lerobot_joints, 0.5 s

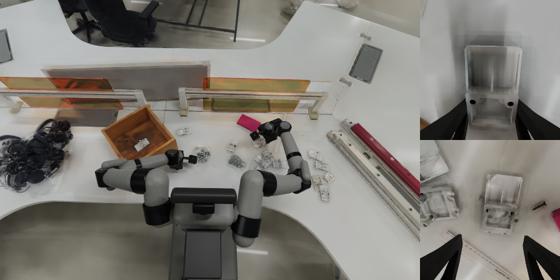R joints -27 52 -22 -87 -35 -18 -83, 490 -341 74, -1 0 -100, 90 43 -1, 61. L joints -38 56 -72 -124 -21 57 -57, 330 159 22, 0 2 -100, -100 3 1, 45. Camera -163 -9 1229, 48 -1 -88, 2 -100 2
{"right_j1.pos": -26.8, "right_j2.pos": 52.5, "right_j3.pos": -21.6, "right_j4.pos": -87.0, "right_j5.pos": -34.7, "right_j6.pos": -18.3, "right_j7.pos": -82.6, "right_grip.pos": 68, "left_j1.pos": -37.8, "left_j2.pos": 55.9, "left_j3.pos": -72.1, "left_j4.pos": -123.8, "left_j5.pos": -20.8, "left_j6.pos": 56.7, "left_j7.pos": -56.6, "left_grip.pos": 50}

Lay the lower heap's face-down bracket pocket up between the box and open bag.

{"right_j1.pos": -28.3, "right_j2.pos": 52.6, "right_j3.pos": -23.9, "right_j4.pos": -86.3, "right_j5.pos": -34.3, "right_j6.pos": -17.8, "right_j7.pos": -81.4, "right_grip.pos": 69, "left_j1.pos": -36.7, "left_j2.pos": 55.9, "left_j3.pos": -71.6, "left_j4.pos": -123.1, "left_j5.pos": -21.0, "left_j6.pos": 55.7, "left_j7.pos": -55.9, "left_grip.pos": 0}
